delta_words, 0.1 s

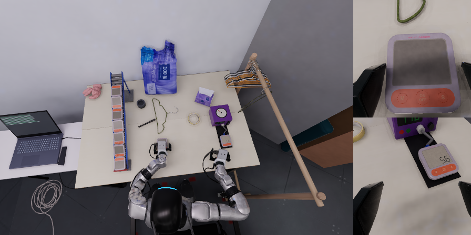R 252 1045 257, 20 51 84, 97 -1 -23, 83. L -112 1121 323, -4 58 81, 100 2 4, 82. Camera 1145, -1 91 42, 100 2 0

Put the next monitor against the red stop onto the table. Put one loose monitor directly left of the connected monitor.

R right 0 tipaway 0 L up 2 tipaway 0 open 1
